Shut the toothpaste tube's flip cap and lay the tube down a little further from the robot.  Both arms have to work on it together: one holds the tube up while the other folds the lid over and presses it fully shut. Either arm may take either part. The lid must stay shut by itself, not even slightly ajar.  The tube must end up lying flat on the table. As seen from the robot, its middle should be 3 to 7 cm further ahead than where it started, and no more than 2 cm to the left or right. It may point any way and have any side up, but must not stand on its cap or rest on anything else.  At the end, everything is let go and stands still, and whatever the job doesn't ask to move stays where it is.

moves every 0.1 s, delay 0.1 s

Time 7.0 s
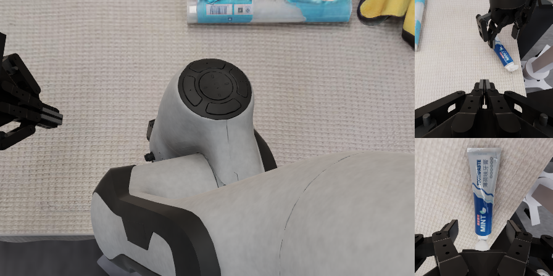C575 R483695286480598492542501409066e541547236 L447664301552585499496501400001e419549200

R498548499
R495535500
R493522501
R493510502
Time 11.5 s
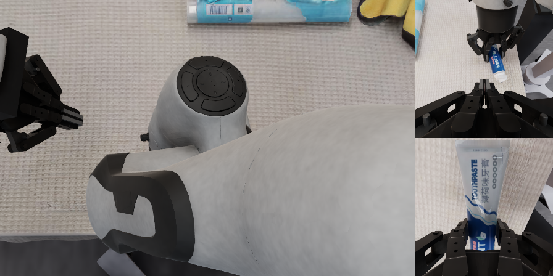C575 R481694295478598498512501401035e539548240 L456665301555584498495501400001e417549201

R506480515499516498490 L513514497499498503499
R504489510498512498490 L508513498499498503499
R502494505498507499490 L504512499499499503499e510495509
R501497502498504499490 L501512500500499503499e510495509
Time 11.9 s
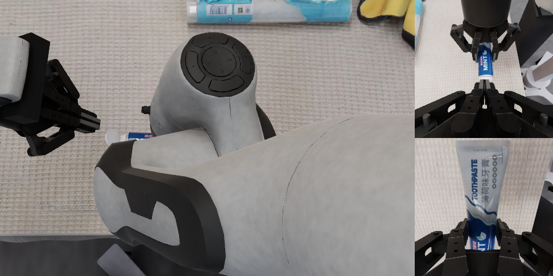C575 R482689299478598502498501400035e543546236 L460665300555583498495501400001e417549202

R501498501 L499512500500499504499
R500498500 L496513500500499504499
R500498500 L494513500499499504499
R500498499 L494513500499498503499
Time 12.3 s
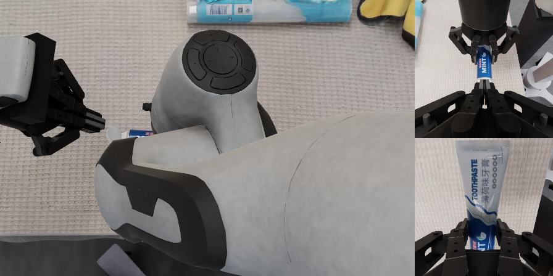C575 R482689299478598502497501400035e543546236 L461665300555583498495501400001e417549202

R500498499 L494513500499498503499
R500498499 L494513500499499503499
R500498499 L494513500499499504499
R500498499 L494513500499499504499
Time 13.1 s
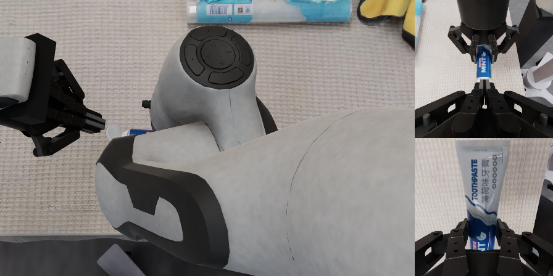C575 R482689299479598501496500400035e543546236 L461666300555584498496501400001e418549202

R499499499 L496509501
R499499498 L497505501
R499499498 L499502501
R499499498
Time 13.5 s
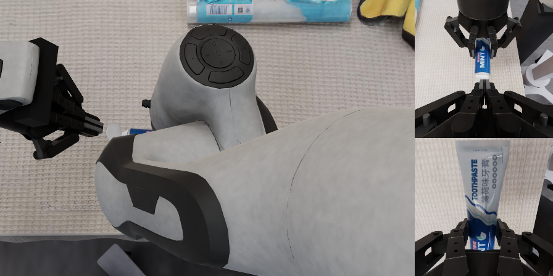C575 R482689300479598501496500400035e543546236 L460669300553585497497499400001e419548204

R499499498 L500499502
R499499498 L500499502
R499499498 L499499502
R499499499 L499499502
L499499502
L500499502
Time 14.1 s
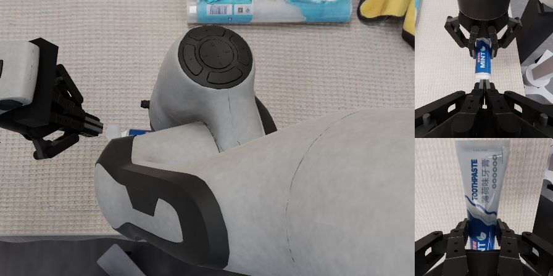C575 R482689299479598501496500400035e543546236 L460669300553585498497499400001e419548204

L500499502
hold
L507498502
L514497502
L521499501
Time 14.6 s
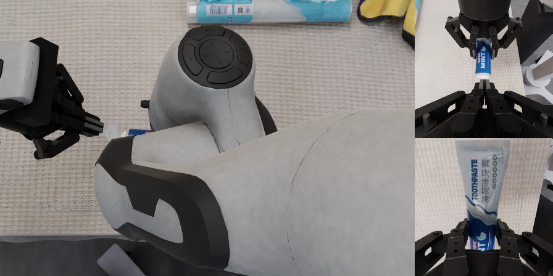C575 R482689299479598501496500400035e543546236 L460668300553585498497499400001e419548204

L526502500
L525508499
L521514498
L512519498
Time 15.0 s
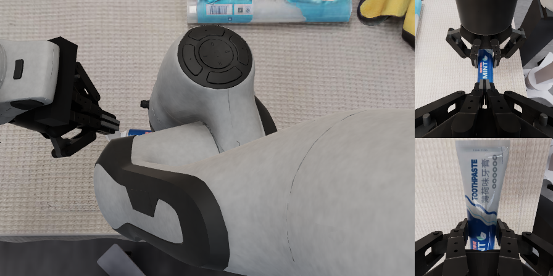C575 R482689299479598501496500400035e543546236 L466669301553585499497501400001e420547206

L505521499
L495517500
L489513501
L484509502
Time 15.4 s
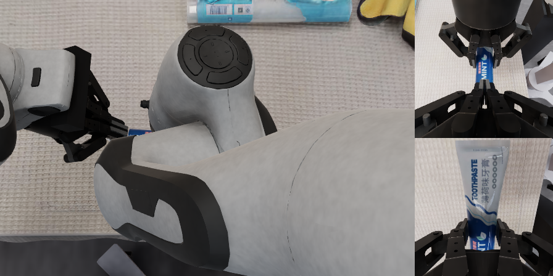C575 R482689299479598501496500400035e543546236 L467675300552585498497499400001e421546212

L482507503e504498506
L480508503e505498507
L479510502
L482513501
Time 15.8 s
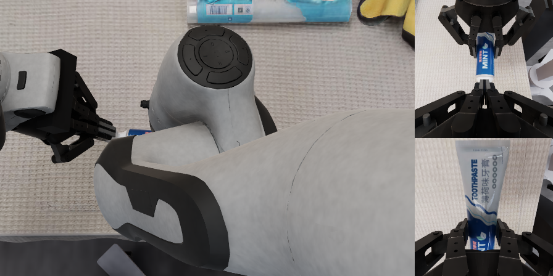C575 R482689299479598501496500400035e543546236 L461677301552585499497500400001e422545214

L485514500
L489516500
L492517502
L497518503
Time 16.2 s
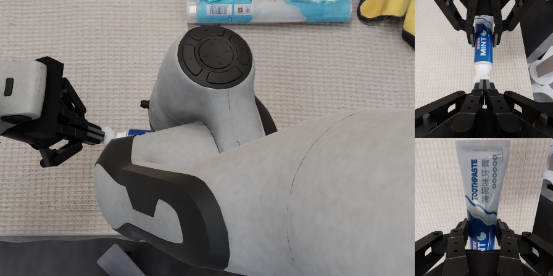C575 R482689299479598501496500400035e543546236 L458681300553585498497500400001e423545218

L501518503
L506515504
L510511504
L511506505
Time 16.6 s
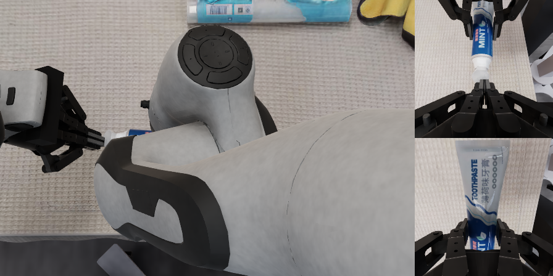C575 R482689299479598500496500400035e543546236 L457686299553585499498500400001e424544223

L512503505
L510501505
L509500505
L507499505
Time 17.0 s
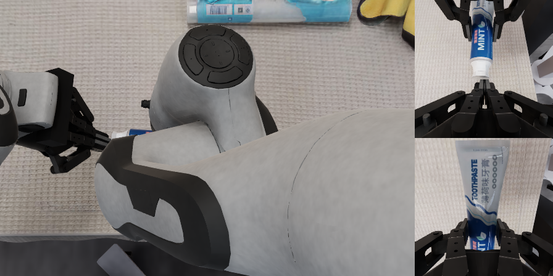C575 R482689299479598500496500400035e543546236 L459687299553585498498499400001e425544226

L506499505
L506499505
L506499505
L506499505
L506499505
L506499505
R498499499 L505498505
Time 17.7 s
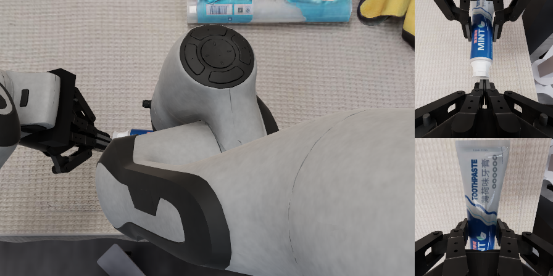C575 R483689299480598500496499400035e543546236 L460687299552585498497500400001e425544227

R497499499 L504498504
R496498499 L503497504
R496498499 L503497504
R496498499 L503497504
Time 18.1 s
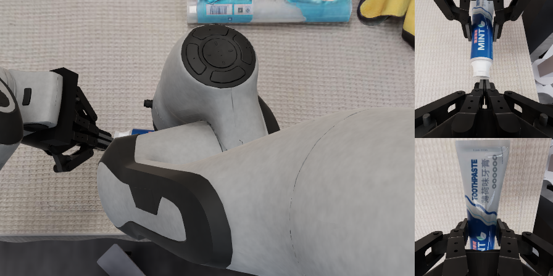C575 R483689300480598501496500400035e543546236 L460687300552585498496500400001e425544228

R496498499 L503497504
R496498499 L503497503
R496499499 L503497503
R496499499 L503497503
R496499499 L503497503
R496499499 L503497503
R496499499 L503497503
R496499499 L503497502
R496499499 L503498502
R496500499 L496497503500500499540
R496500499 L489497503500500499540
R497506499 L476495504500500499540
R499513501 L465493501500501500540
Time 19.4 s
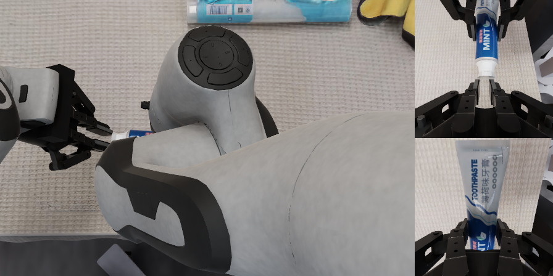C575 R481688298479598501498500400035e543546236 L458687302553585499497501400027e425544228

R503527503 L459491499499501500540
R506539505 L458488498499501499540
R508552505 L468487496499500499534
R509560505 L477487494500500499522
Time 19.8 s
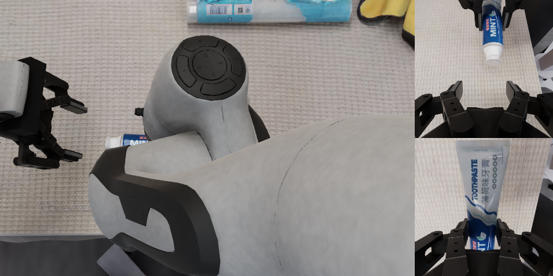C575 R480691298478598502497501400035e541547238 L449686303552585498497500400069e424544227

R509558506 L487489493500501499510
R507552508 L493490491
R506539511 L496491491
R505529513 L496491491
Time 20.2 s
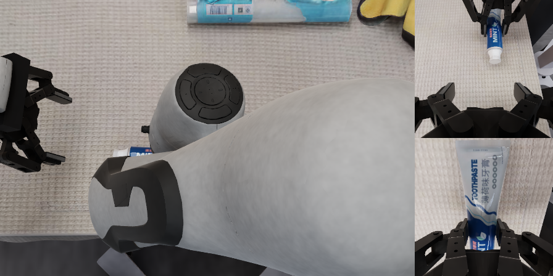C575 R481703296479598501498501400035e535551247 L446685303552585498497500400085e424544227

R506521513 L496491491
R507516512 L496491491
R508514510 L496491492
R508514509 L496491492
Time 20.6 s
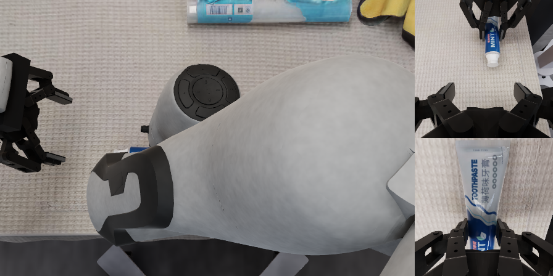C575 R480705297479598501498500400035e533553251 L445685303552585497496499400085e424544227

R508515509 L496491493
R509515509 L497492493
R509515509 L497492493
R509515510 L498492493
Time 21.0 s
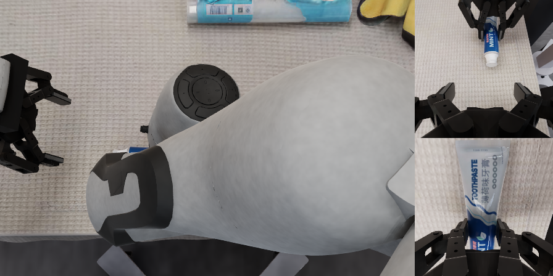C575 R480705297479598501498500400035e533553251 L445685303552585497496499400085e423544226

R509515510 L498492493
R509515510 L498492493
R509515509 L498492493
R509515509 L498492493
R508514508 L498493494
R506513506 L500494495
R505512505 L501496496
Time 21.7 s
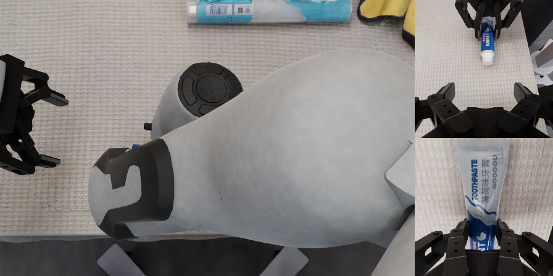C575 R481706298479598501497500400035e533553252 L444684302552585497495499400085e423544224

R505512505 L501499497
R505512505 L501500498
R504511504
R504509504
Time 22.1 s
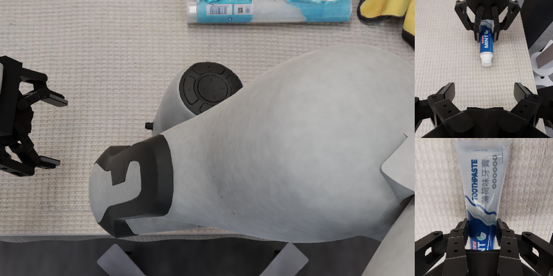C575 R481707298479598501496500400035e533554253 L445683301553585498496500400085e422544222

R503507503
R503507503
R503506503
R503507503
R503507503
R504507503
R504507503
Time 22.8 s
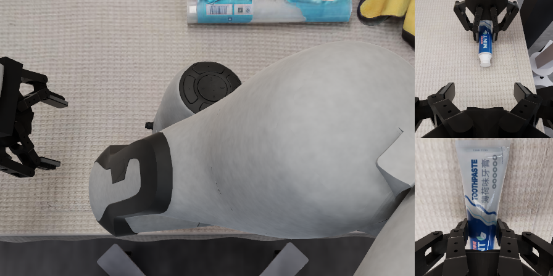C575 R481707298479598501496500400035e533554254 L445683301553585498496500400085e422544222

R504507503
R503507503
R503507503
R503506502
R502505502
R502504502
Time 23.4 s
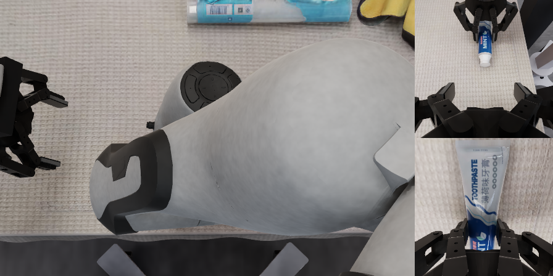C575 R482708299479598501496500400035e533555254 L445683301553585498496500400085e422545222

R502504502
R502504502
R502504502
R502504502
R502504502
R502504502
R501503501
R500502501
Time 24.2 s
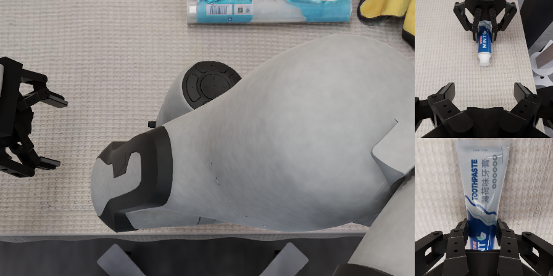C575 R482709299479598501496500400035e532555255 L445683301553585498496500400085e422545222

hold
hold
hold
hold
R500499499500500500525
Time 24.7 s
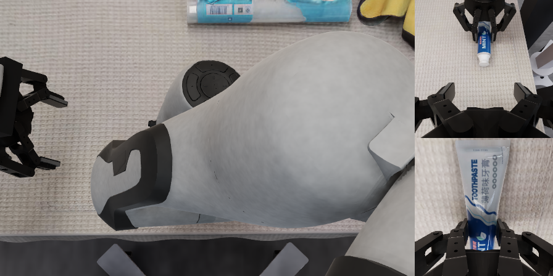C575 R482709299479598501496500400035e532555255 L445683301553585498496500400085e422545222

R500499499500500500525
R500498499500500500525
R500498499500500500519
R501482499500500500507
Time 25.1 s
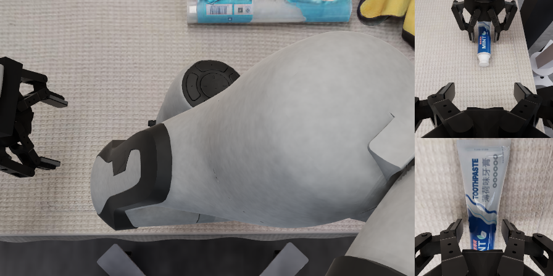C575 R482709299479598501496500400059e533555255 L445683301553585498496500400085e422545222

R501467499
R502444498
R502425495
R505427492
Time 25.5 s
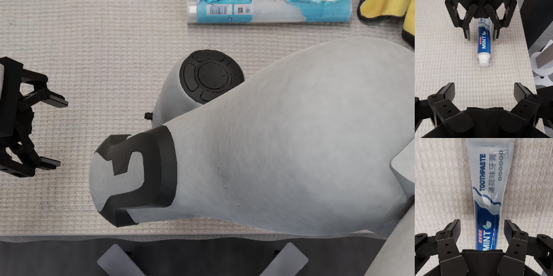C575 R480701302478598501497500400060e536552249 L445683301553585498496500400085e422545222

R509438487
R513462484
R515482483499501497500
R515495484499501496500
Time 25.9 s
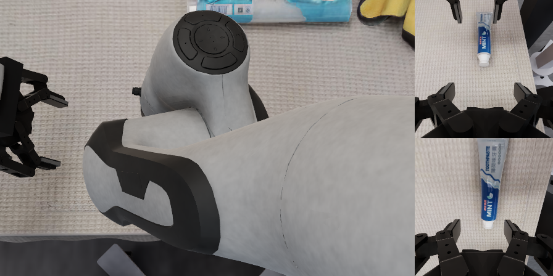C575 R479685303476597502497501400060e543546237 L445683301553585498496500400085e422545222

R513500485498501496500
R512499487498501497500
R511498488498501497500
R510498489499501497500
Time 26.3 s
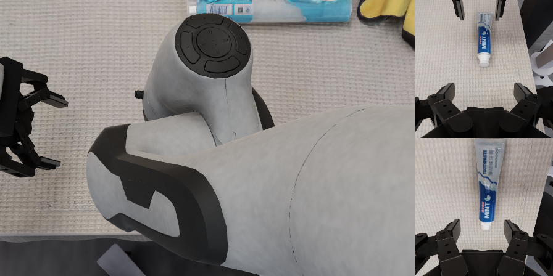C575 R479686302477597502497501400060e543546236 L445683301553585498496500400085e422545222

R510498489499500497500
R510498489499500497500
R510498489499501497500
R510498489498501497500
R510498489498501497500
R510498489498501497500
R510498489499501497500
R510498489499501497500
R509497489
R508496491
R507495492
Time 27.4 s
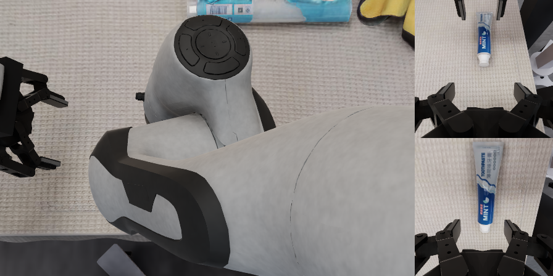C575 R480686301478598501497500400060e544546236 L445683301553585498496500400085e422545222

R507495492
R507495492
R507495492
R507495492
R507495492
R506495492
R505495494
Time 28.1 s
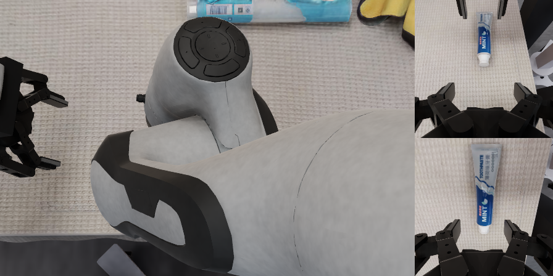C575 R481686300479598501496500400060e544546234 L445683301553585498496500400085e422545222

R503497497
R501499499
hold
R500502501
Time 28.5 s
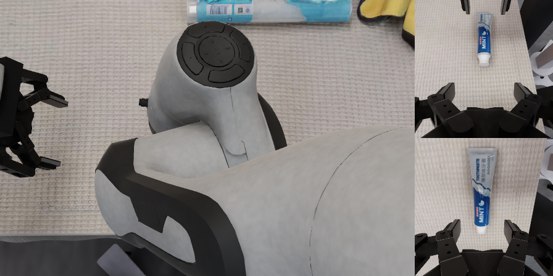C575 R482685299479598501496501400060e546545232 L445683301553585498496500400085e422545222

R500502502
R499502502
R499501502
R499501502
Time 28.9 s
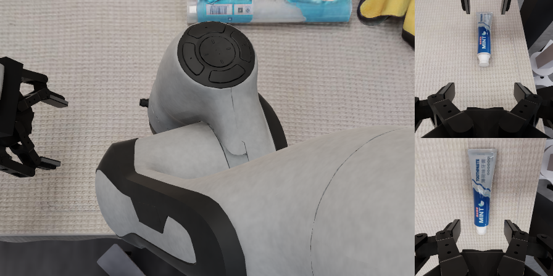C575 R482685299480598501496501400060e546545232 L445683301553585498496500400085e422545222

R499502502
R499502502
R499501502
R499501502
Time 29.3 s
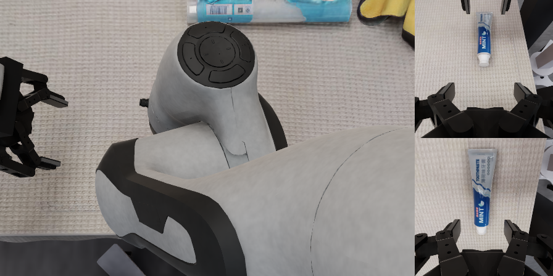C575 R482685299480598501496501400060e546545232 L445683301553585498496500400085e422545222

R499501502
R499502502
R499502502
R499501502
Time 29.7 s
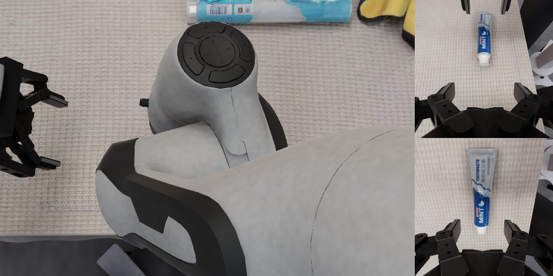C575 R482685299480598501496501400060e546545232 L445683301553585498496500400085e422545222

R499501502
R499501502
R499501502
R499501502
R499501502
done
